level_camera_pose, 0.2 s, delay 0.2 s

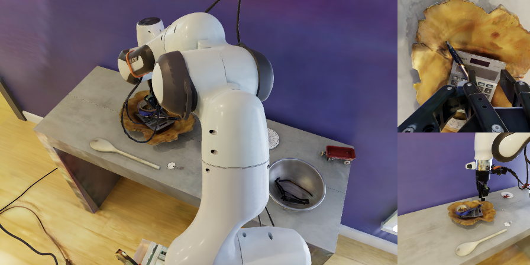R -139 852 810, 3 100 -6, -60 -3 -80, 36. Camera 988, 0 78 63, 100 1 0
R465713452503600494440497420036

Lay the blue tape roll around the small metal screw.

R442721469500599488435491425036
